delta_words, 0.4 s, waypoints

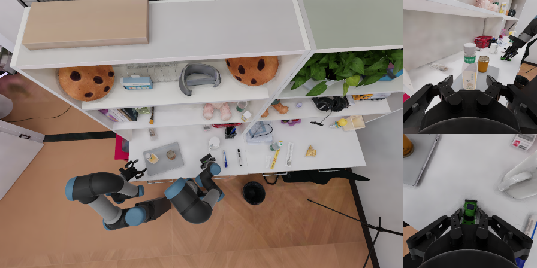R 39 1527 199, -20 93 30, 82 0 57, 43. L -448 1394 161, 64 40 66, 72 0 -70, 85. Camera 1553, 0 96 28, 100 0 0

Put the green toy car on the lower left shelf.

R up 20 tipaway 0 close 43 L right 0 open 1
